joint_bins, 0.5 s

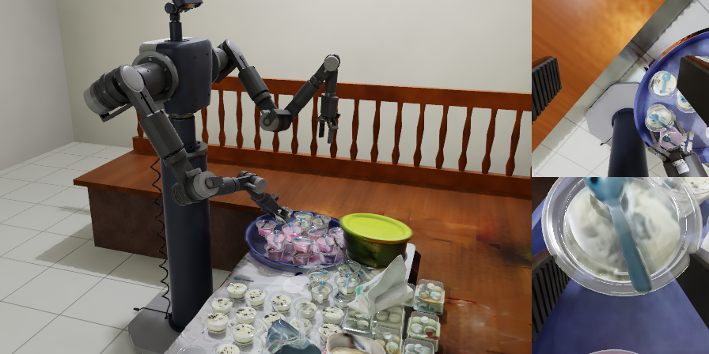R joints -61 93 15 -69 32 37 -5, 339 174 54, 22 66 -72, 95 -32 0, 61. L joints -130 -106 89 -103 23 145 -32, 458 407 337, -5 1 -100, 64 -76 -4, 75. Camera 936 -1681 945, -32 88 -34, 94 34 0

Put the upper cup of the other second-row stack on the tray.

127 130 127 137 131 121 123 196 128 128 128 128 128 128 128 254
